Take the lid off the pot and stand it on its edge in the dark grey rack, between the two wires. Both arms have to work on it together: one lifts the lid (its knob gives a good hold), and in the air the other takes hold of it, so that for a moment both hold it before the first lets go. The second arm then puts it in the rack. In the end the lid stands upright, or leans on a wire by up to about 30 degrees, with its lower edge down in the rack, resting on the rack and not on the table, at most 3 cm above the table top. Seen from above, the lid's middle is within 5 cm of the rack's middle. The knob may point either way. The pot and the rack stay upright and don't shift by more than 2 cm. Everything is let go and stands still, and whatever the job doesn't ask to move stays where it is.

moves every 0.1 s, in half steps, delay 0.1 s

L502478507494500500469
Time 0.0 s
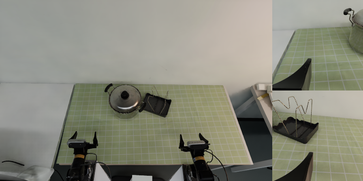C558 R577729311496534594600495506101 L428729312497531595600507501100

L501454515490500499469
L501422534484500499484
L501404551478500497500
L501404572474502495500
L500412587474502495500
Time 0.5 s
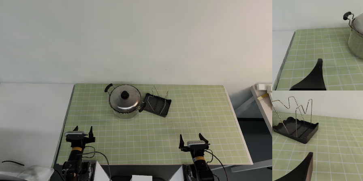C558 R577729311496534594600495506101 L428716318498541591600507499070

L510436588476506496500
L521456581478510497500
L528468573480512497500
L538478568484516499500
L551484566485520499500
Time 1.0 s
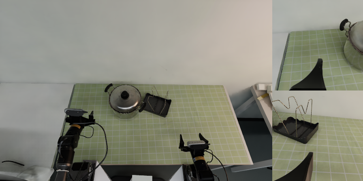C558 R577729311496534594600495506101 L431703335503555584600505493070

L559490562485522499500
L564494560485522499500
L567498557485522499500
L568500555487522502500
L571504552487522502500
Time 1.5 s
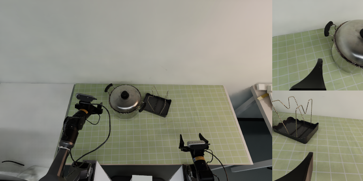C558 R577729311496534594600495506101 L443702348516564576597503477070

L574506549487522500500
L573510546489522502500
L577514541489520502500
L577516535489518501500
L570516530489516501500
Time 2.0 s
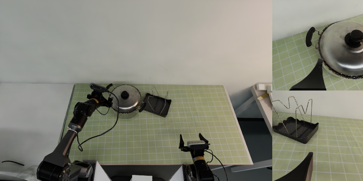C558 R577729311496534594600495506101 L458704358526570567593502462070

L555514525491512501500
L544512519494510500500
L538510513496508501500
L532508511496508501500
L529506508496506501500
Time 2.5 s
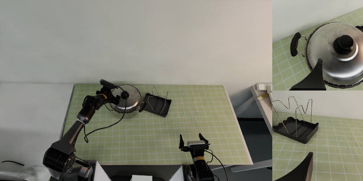C558 R577729311496534594600495506101 L467707362530573561589501455070

L523506506497506501500
L523506506
L521506505498504499500
L521504507498504499500
L517502506498504499500
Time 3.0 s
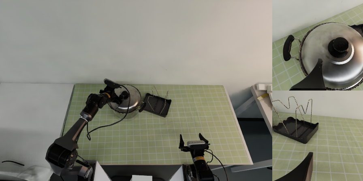C558 R577729311496534594600495506101 L472708364532575558588500452070

L513500505
L510500501
L508500501
L506500500
L506500500
L506500500
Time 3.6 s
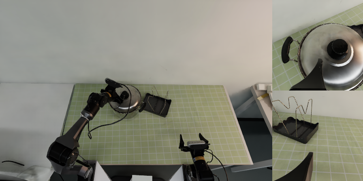C558 R577729311496534594600495506101 L473708364532575558587500451070

L506500500
L504500499
hold
hold
hold
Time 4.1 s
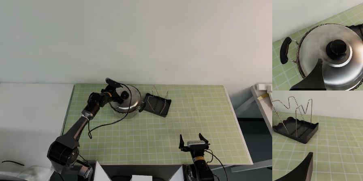C558 R577729311496534594600495506101 L474708364533575557587500451070

hold
L509516511
L516532522
L524546536
L526548543
L524544540
L518530534
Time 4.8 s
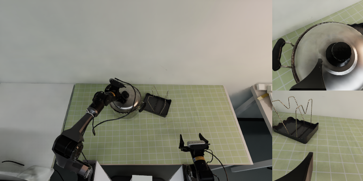C558 R577729311496534594600495506101 L477717369533577555587499450070

L516520529
L512514525
L512512521
L509510518
L507508517
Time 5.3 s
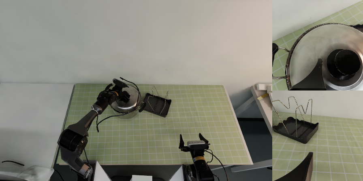C558 R577729311496534594600495506101 L480723373533576556586500450070

L507506517
L507506517
L507506515
L504502512
L501498509
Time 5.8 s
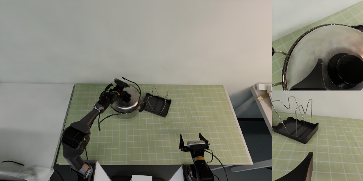C558 R577729311496534594600495506101 L482726375533576556586499450070

L500494506
L500492506
L500494506
L500494506
L501494504
L499496504
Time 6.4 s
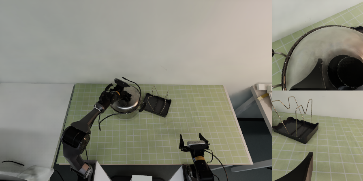C558 R577729311496534594600495506101 L482726376533576556587499450070

hold
hold
hold
L498500499499500502460
L500500500499500502460
L500500500499500502460
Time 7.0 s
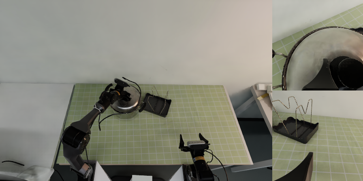C558 R577729311496534594600495506101 L482726376533575557587499451055

L499502497499500502464
L499502497500500500465
L499502497498500499465
L499502497498500499465
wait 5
R492492499496498507460 L501476498
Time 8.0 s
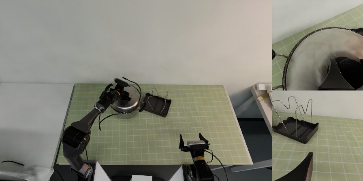C558 R577729311496534594600495506101 L482725377533575557587500451036

R483486500489498513460 L501452498
R474476502485496520464 L506426500499502497490
R468468502483494524483 L509406503500500494490
R468468502483494524494 L513396506503500492490
R460462505480492527500 L533396507497498478490
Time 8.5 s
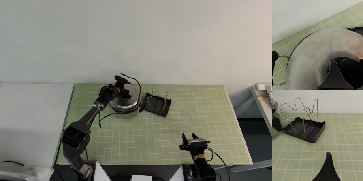C558 R573725311489541591599508509051 L483718376533578553586498449036

R451456508478490533500 L551400507490498467490
R440448513477486536500 L566418506485496459490
R433444515476484538500 L570436505479496457490
R431442516478484539500 L570450505479496457490
R432440519479484537500 L568456504480498459490
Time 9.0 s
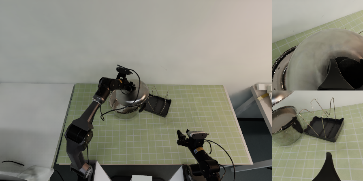C558 R562716313471549582594532513051 L494703377548575546584475452036

R451456513486488527500 L550464502488498468490
R452454515487486525500 L549464504488496468490
R449448520488486528500 L553462506486496466490
R453452520490486524500 L547462505489496471490
R464446532493492527500 L548464502490496469490
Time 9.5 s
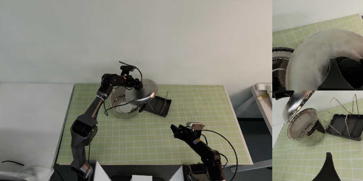C558 R553707316456550574584552516051 L503700378561570538578455457036

R473440542492496529500 L552464501488498468490
R479440543493500527500 L552464501488498468490
R488438549495502528500 L552464501488498468490
R496438554497504528500 L553466499488498468490
R501434559498506529500 L555466500488496468490
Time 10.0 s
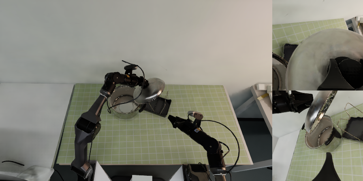C558 R547695324445544571572568514051 L513698378572562531569438464036

R506432561500504530500 L557466500488496466490
R512436559503504528500 L554466504490496467490
R512442553504504525500 L547466504491496470490
R509452541504502518500 L539466505494494475490
R509460535506502515500 L532466505495494477490
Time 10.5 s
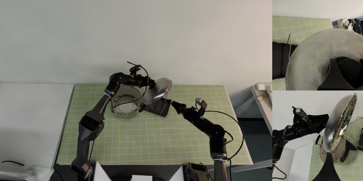C558 R549683336442532574557581510051 L523697377582552525558423472036

R509466529504500512500 L528466505496494480490
R509472524505500510500 L523468506498496480490
R506476519504498508500 L521468505500496483490
R506480515504498506500 L518470504501496485490
R506480513502498505500 L516470503500496487490
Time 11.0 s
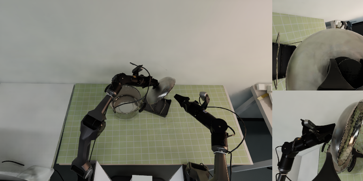C558 R552678344441526577550586509051 L528697377586546524551417477036

R504480512502498505500 L516470503500496487490
R504480514502500505500 L515470505500496487490
R502484511502500505500 L513470505500496487490
R501486509 L509468503502496488490
R501490504 L507468504503496491490
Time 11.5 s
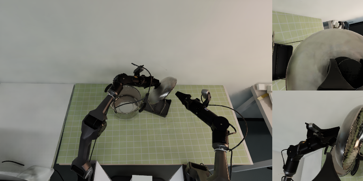C558 R553675346441524577547588509051 L530697377587543523548415479036

R501492504 L505470504503496491490
R501494503 L505470504504496493490
R501494503 L505472504504496493490
R499494502 L504476501504496493490
L502480501
